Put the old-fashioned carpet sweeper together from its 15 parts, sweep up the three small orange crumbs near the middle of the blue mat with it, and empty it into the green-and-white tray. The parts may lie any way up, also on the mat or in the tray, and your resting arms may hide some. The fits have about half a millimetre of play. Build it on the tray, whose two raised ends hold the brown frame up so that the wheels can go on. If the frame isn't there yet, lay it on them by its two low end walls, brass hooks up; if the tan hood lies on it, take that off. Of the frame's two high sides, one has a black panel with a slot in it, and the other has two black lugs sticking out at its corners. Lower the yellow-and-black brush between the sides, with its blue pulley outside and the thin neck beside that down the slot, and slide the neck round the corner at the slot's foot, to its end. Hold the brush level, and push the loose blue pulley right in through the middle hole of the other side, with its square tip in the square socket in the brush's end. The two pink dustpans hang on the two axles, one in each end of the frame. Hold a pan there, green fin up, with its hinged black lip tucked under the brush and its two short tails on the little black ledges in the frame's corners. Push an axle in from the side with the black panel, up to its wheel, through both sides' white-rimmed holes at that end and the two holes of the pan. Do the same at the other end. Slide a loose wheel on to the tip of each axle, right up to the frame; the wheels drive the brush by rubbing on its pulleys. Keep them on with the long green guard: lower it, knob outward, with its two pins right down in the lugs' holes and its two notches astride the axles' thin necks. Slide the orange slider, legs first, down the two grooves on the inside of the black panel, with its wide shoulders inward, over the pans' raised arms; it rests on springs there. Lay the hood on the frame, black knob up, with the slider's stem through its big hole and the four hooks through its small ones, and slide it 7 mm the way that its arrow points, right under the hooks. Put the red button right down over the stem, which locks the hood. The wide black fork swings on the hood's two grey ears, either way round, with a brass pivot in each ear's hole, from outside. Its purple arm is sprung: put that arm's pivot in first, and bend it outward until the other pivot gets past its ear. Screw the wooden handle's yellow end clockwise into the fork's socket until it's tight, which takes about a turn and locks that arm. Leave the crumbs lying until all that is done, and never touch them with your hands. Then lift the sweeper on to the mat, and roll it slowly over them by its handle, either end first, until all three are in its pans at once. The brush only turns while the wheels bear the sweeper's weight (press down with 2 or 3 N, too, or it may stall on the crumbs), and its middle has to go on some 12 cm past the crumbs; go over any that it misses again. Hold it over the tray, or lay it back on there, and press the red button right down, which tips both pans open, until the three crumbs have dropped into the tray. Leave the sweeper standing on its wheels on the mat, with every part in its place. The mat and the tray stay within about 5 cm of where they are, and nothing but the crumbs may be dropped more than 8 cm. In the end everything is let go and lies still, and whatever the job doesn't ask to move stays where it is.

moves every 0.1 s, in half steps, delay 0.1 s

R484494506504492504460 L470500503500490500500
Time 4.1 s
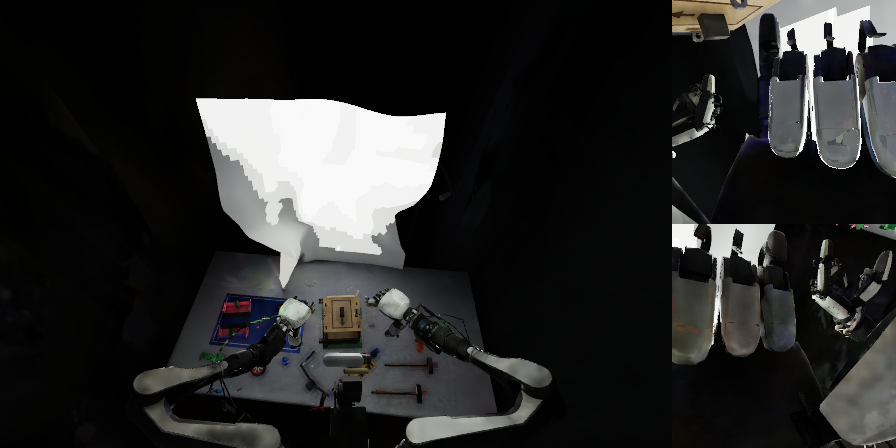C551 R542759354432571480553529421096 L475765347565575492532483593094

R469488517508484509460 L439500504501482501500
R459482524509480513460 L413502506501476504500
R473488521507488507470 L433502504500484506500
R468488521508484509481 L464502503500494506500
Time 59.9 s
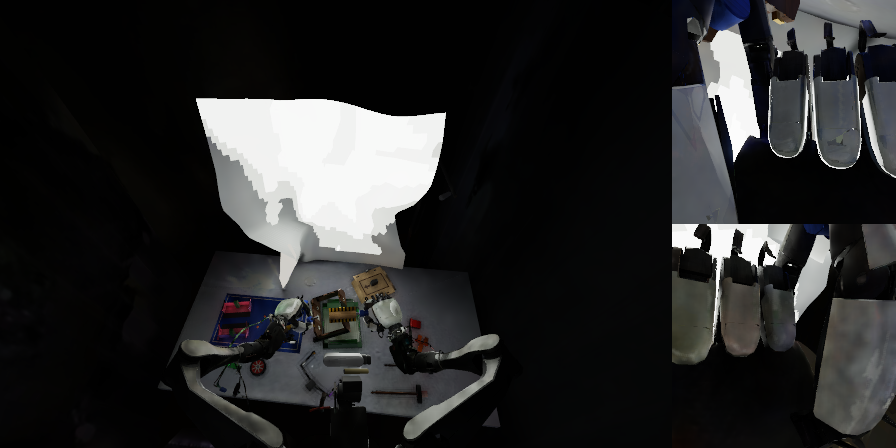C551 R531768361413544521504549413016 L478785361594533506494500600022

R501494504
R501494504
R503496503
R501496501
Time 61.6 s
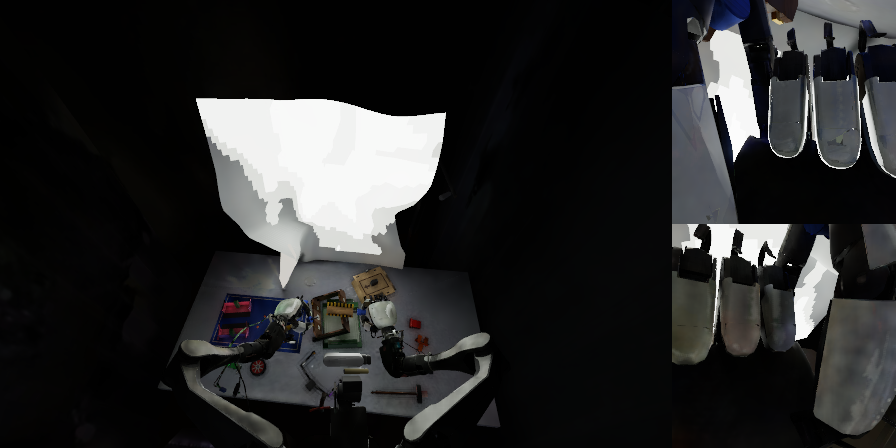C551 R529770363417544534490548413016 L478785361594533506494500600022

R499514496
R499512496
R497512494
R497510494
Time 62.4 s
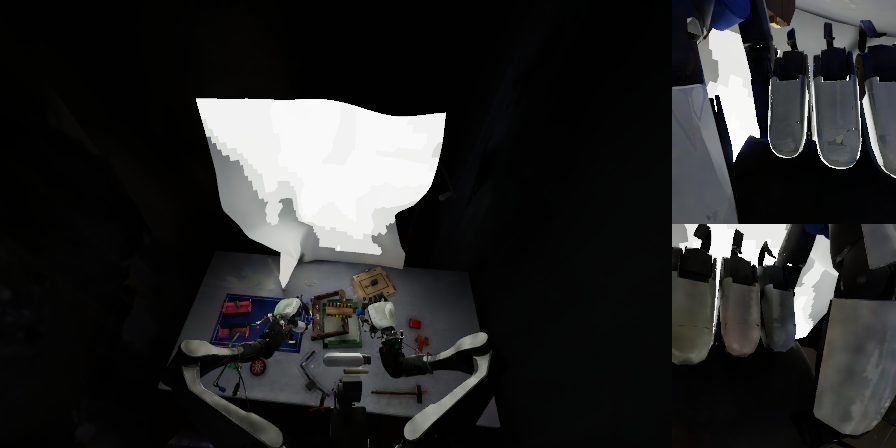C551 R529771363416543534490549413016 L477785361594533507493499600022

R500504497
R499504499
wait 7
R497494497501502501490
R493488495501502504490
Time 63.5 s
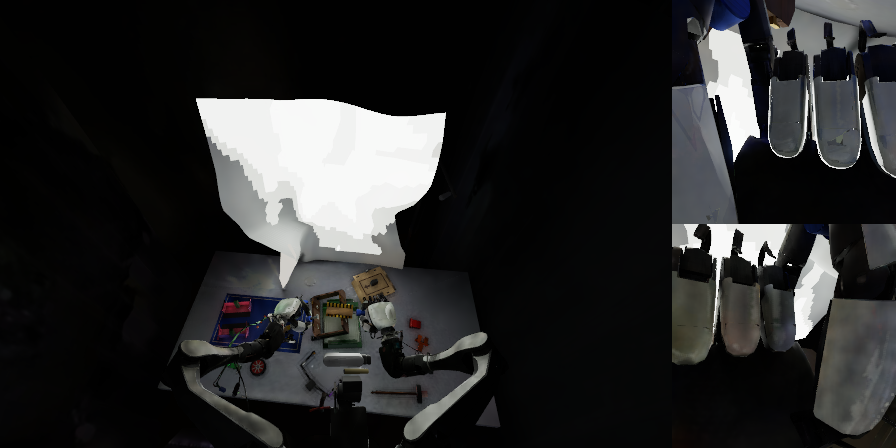C551 R529772363417544534490548413016 L477785361594533507493499600022

R493494495
R496500498
R499504501
hold
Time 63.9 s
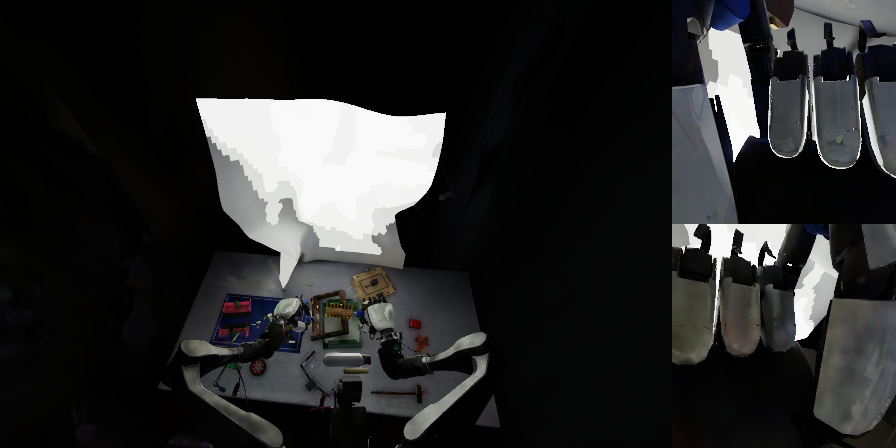C551 R528772362416543534489548413016 L477785361594533507493499600022

hold
hold
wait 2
R496488501507502499490
R493478501513504496490
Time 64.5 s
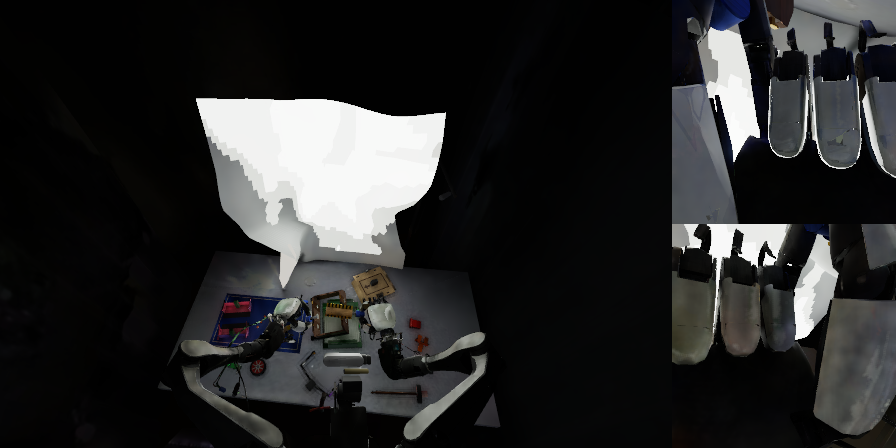C551 R528772362417543535489549414016 L477785361594533507493499600022

R494488503510504499490
R498498504506504503490
R503504506
R505500506
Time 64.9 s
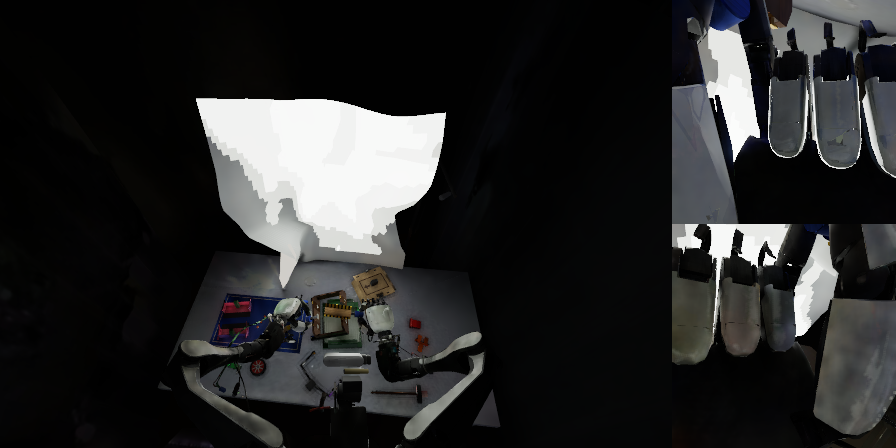C551 R527772362417542537489552415016 L477785361594533507493499600022

R504498504
R504498504
R504498504
R504496504
R504496504
R504498502
R504498502
R503498503
R503498503
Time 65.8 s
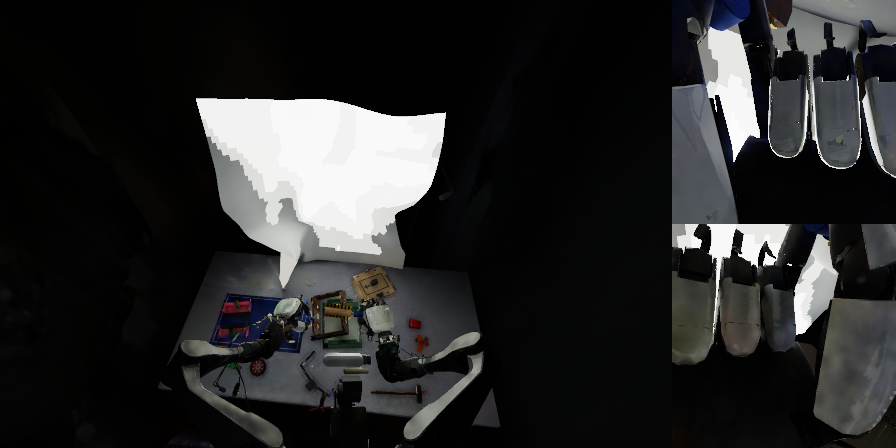C551 R527772362417542538488553416016 L477785361594533507493499600022

hold
hold
hold
hold
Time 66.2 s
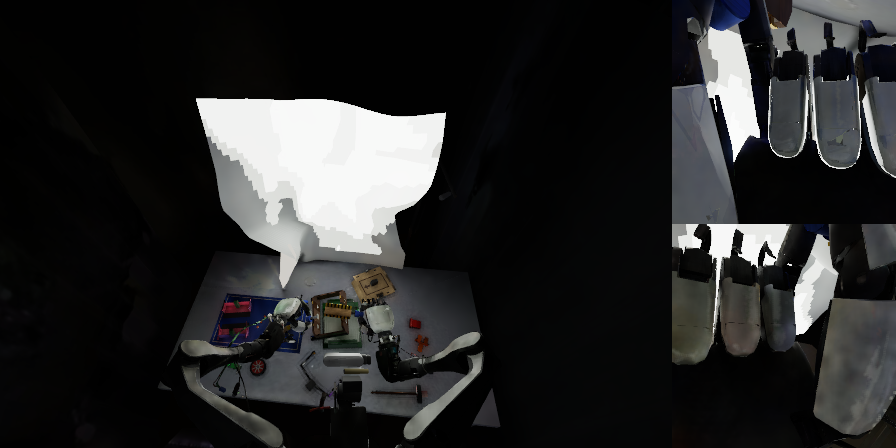C551 R527772362417542538488553416016 L477785361594533507493499600022

hold
hold
R500486500 L496490501
R501472499 L490480504
R521454484 L469462504
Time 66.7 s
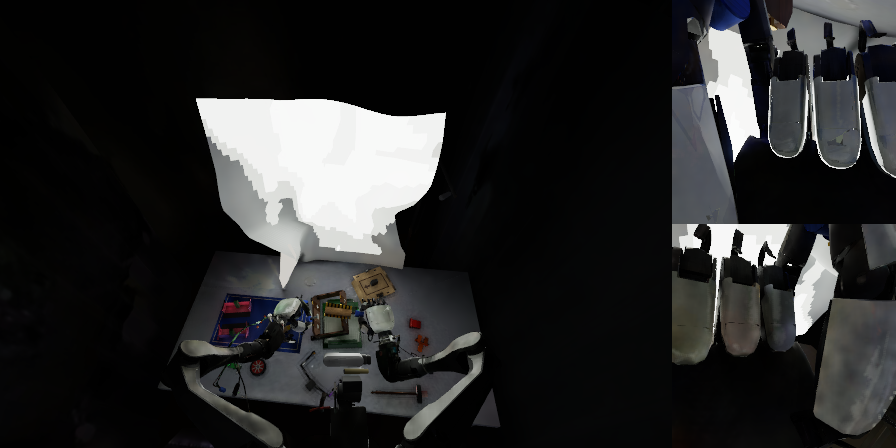C551 R528772362418543538488552415016 L477785361594532506494500600022

R538440468 L450444510
R553434460 L431432517
R557436459 L423426519
R534456475 L443450514
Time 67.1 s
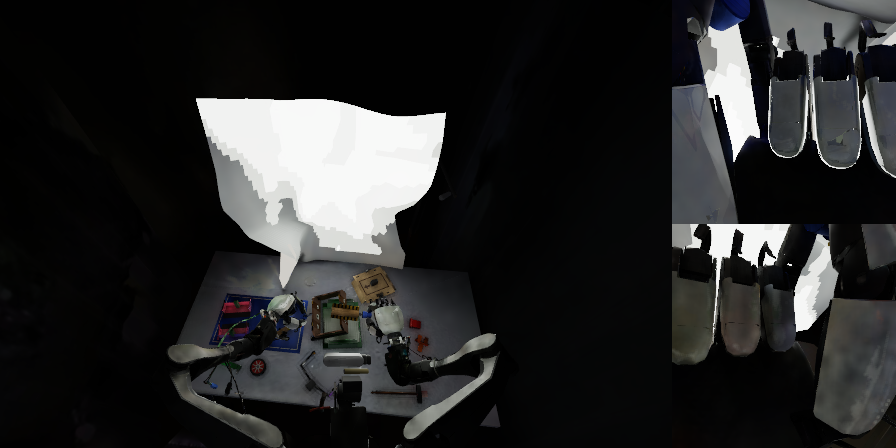C551 R535763357418543538488552415016 L471776361595531504495502600022

R515478489 L468476510
R499492496 L488492505
R494496497
R494496497 L497498503
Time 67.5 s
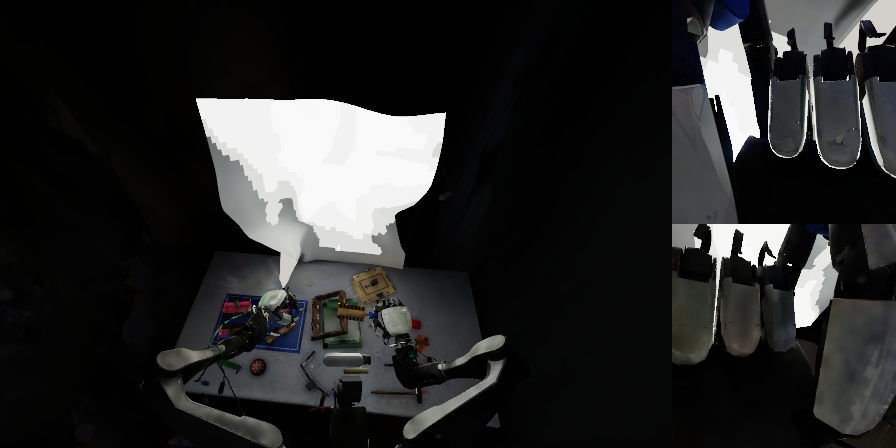C551 R539759355419543539488552416016 L466771362594532506494500600022

R494496497 L496498504
R496496498 L497498503
hold
hold
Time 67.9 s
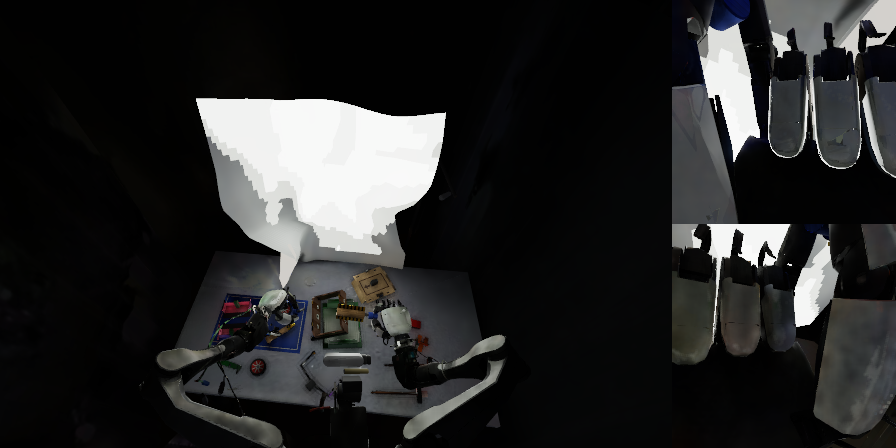C551 R538759355418543538488552416016 L466771362594532506494500600022

hold
R500520479486498499490
R502540458470498500490
R504550445462498500490
R504548445463500498490
R503546446466500498490
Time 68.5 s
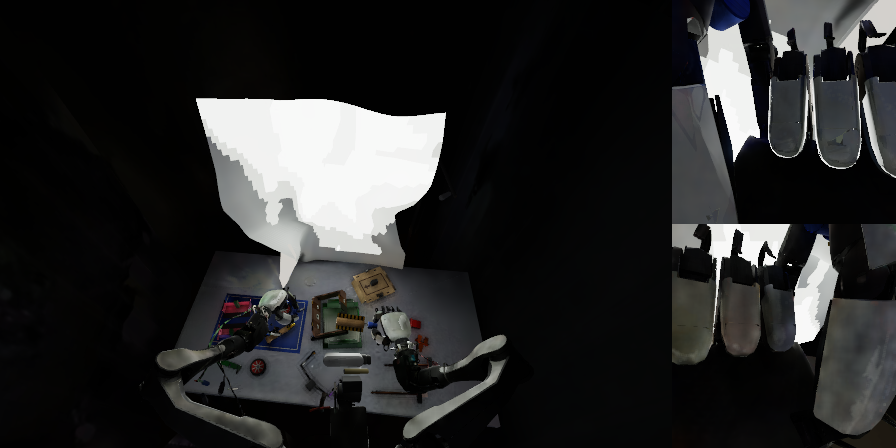C551 R539766348418548529488536407016 L466771362594532506494500600022

R501546445465498500490
R503546443463498501490
R505546446463498498490
R504546448465498497490
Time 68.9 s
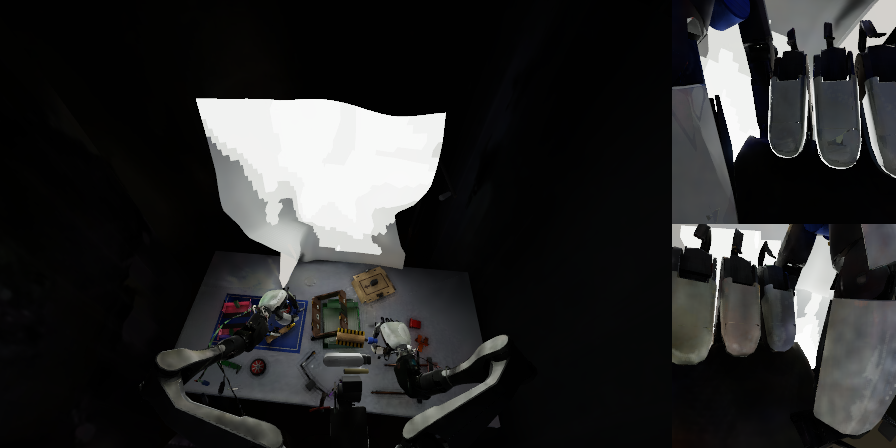C551 R539775337417554517488513401016 L466771362594532506494500600022

R503546446465498500490
R501544450467498500490
R503540459472498499490
R503532468479498500490
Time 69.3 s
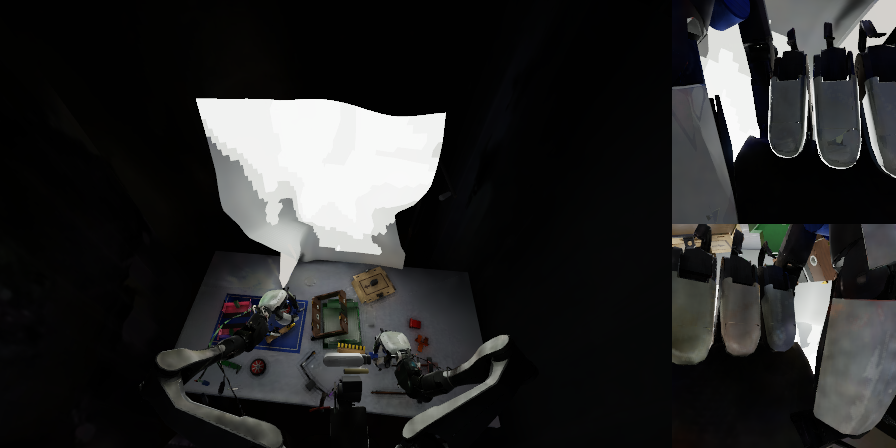C551 R539785326417556502489487401016 L466771362594532506494500600022

R502520482487500501490
R505516487489500499490
R504516486489500499490
R502516485489500499490
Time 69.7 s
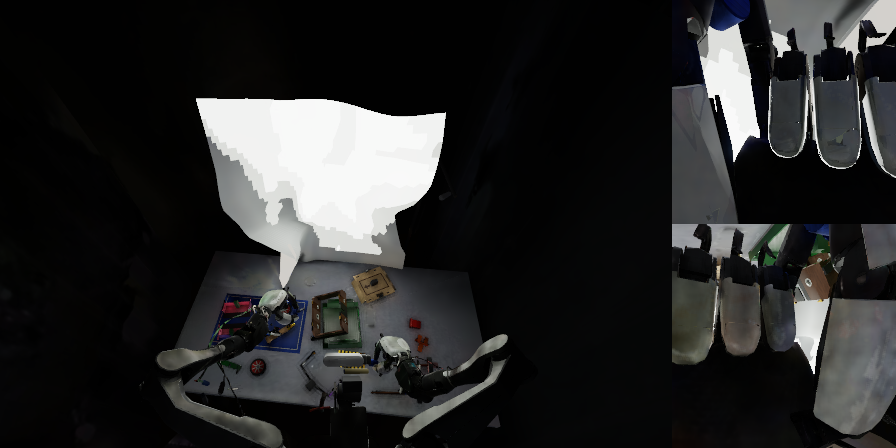C551 R540788323417556497490480403016 L466771362594532506494500600022

R502514487490500498490
R502514487492498500490
R501512489492498500490
R502512490493500498490
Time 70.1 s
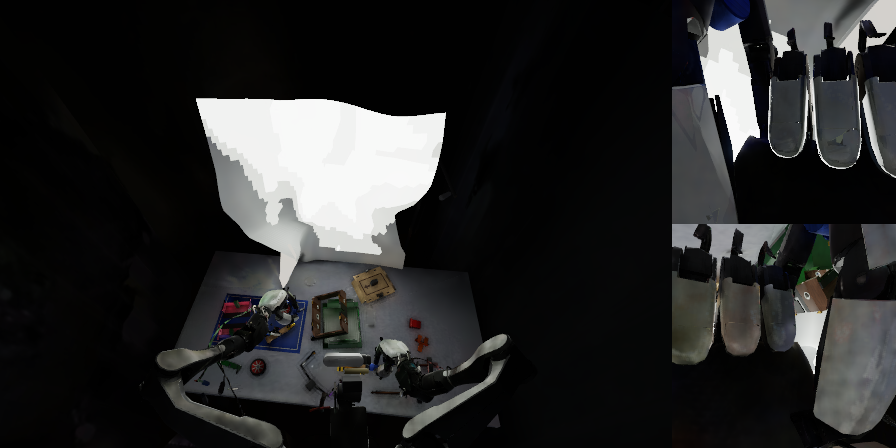C551 R540790321417556494490474404016 L466771362594532506494500600022

R503512492493500498490
R500506494
R501504499
hold
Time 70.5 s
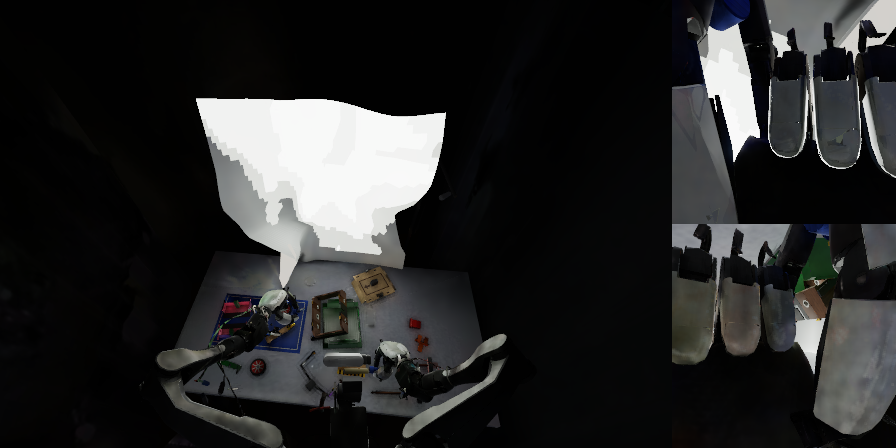C551 R540791319418556492490470405016 L466771362594532506494500600022

hold
R503512503503500500490
R503520506
R504524504503500500490
R503522506
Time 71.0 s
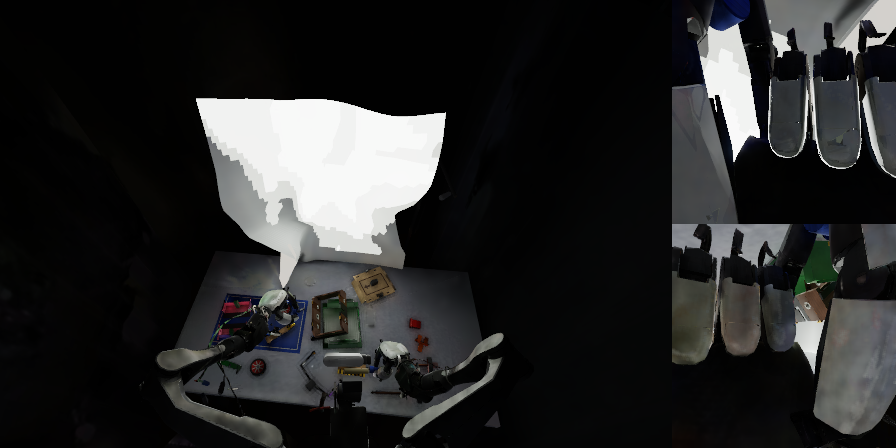C551 R540793320417556492490472405016 L466771362594532506494500600022

R503518506503502497490
R503518503
R500516500
R500518500
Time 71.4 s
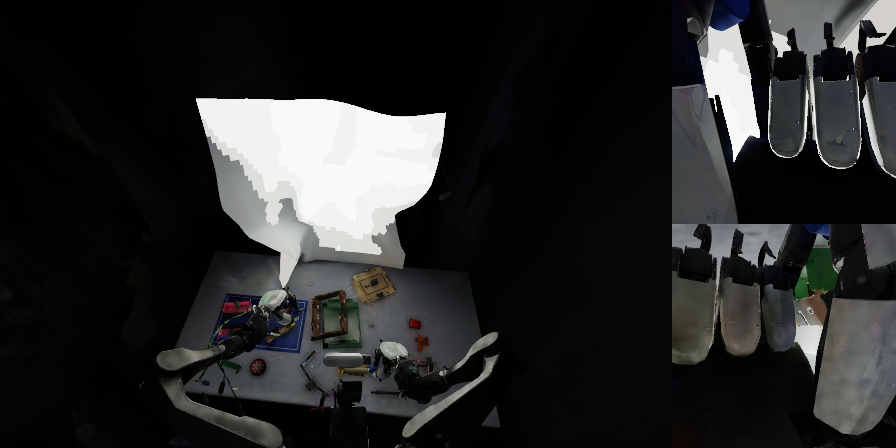C551 R541797321418557494489474404016 L466771362594532506494500600022

R501510501500500500521
R501506501500500500521
R501502501500500500517
R501502501500500500510
